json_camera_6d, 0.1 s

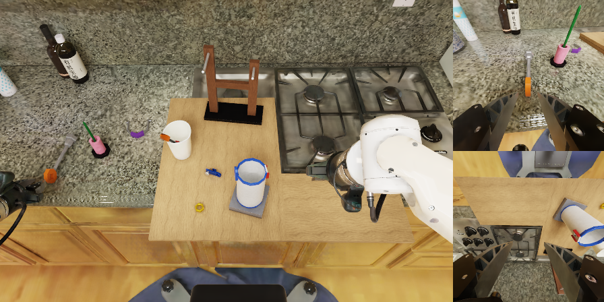R 239 46 728, 4 16 99, -100 1 4, 59. L -561 94 955, 13 -31 94, 99 10 -10, 34. Camera 877, -3 -57 -82
{"right": {"position": [0.239, 0.046, 0.728], "rotation": [0.002, 0.987, -0.162, -0.999, 0.008, 0.037], "gripper": 0.059}, "left": {"position": [-0.561, 0.094, 0.955], "rotation": [0.060, -0.947, -0.315, 0.990, 0.097, -0.101], "gripper": 0.034}}

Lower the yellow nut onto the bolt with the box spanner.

{"right": {"position": [0.239, 0.046, 0.728], "rotation": [0.002, 0.987, -0.162, -0.999, 0.008, 0.037], "gripper": 0.060}, "left": {"position": [-0.562, 0.099, 0.960], "rotation": [0.060, -0.949, -0.310, 0.990, 0.096, -0.101], "gripper": 0.036}}
